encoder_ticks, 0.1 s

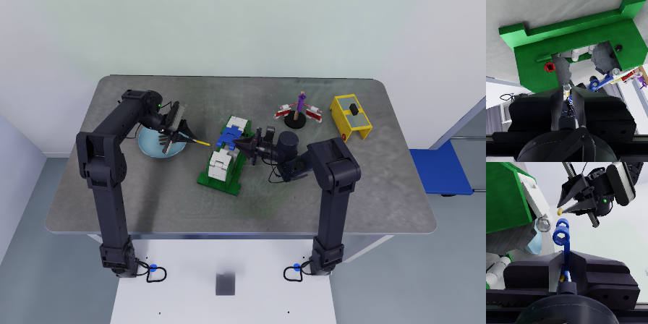R joints 17 117 47 66 -53 97, 387 -31 154, 33 95 0, 21 -8 97, 6. L joints -7 120 103 -71 54 111, 393 113 157, -10 -80 -59, 91 -32 28, 7. Camera -166 -34 928, 52 -2 -85, -1 -100 2
2245,3383,2582,2794,1450,3147,6,1963,3416,3216,1239,2666,3312,7

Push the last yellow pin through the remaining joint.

2245,3383,2582,2794,1450,3147,0,1962,3419,3216,1234,2662,3306,0
